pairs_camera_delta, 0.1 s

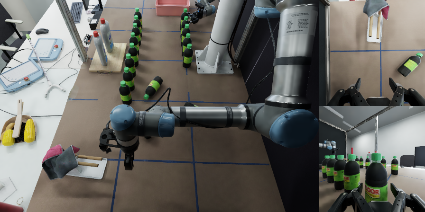R 216 -748 1644, -86 43 -26, -50 -70 50, 88. L -115 215 805, -2 60 80, 4 -80 60, 88. Camera 993, 0 -58 -81

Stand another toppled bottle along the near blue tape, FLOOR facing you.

R: position x=+17 y=-15 z=-4 rotation rx=+0.1 ry=+0.0 rz=-0.1 grip=+1
